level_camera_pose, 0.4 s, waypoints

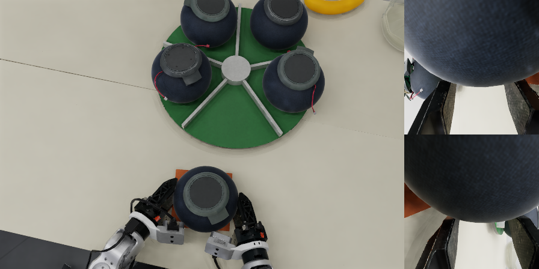R 79 794 120, -19 33 93, 10 -93 35, 42. L -62 797 153, 55 34 76, -6 93 -37, 41. Camera 842, 0 95 33, 100 0 0
R520698280481533593510407535042 L485699288555534576494593463041

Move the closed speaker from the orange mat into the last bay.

R516690279476534591508407536042 L489690286560534573493593463041
